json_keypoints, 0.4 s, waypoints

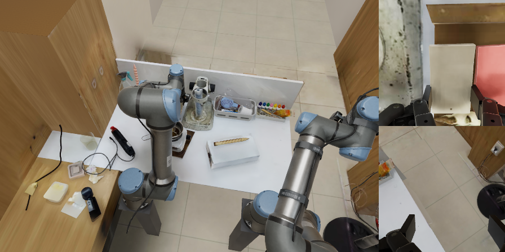R 286 -561 416, 40 -26 -88, -55 -84 0, 88. L 606 206 49, 10 0 -99, 1 100 0, 48. Camera -382 -25 1265, 56 9 -82, 17 -99 0
{"right": {"points": [238.9, -530.0, 521.5, 316.0, -516.2, 415.8, 256.8, -606.0, 415.7]}, "left": {"points": [593.7, 206.6, 168.0, 606.0, 240.6, 48.6, 605.4, 172.3, 48.6]}}

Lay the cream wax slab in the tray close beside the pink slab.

{"right": {"points": [239.6, -530.3, 520.6, 316.6, -516.4, 414.9, 257.4, -606.3, 414.8]}, "left": {"points": [593.4, 206.1, 168.0, 606.1, 248.1, 48.8, 605.3, 164.8, 48.5]}}
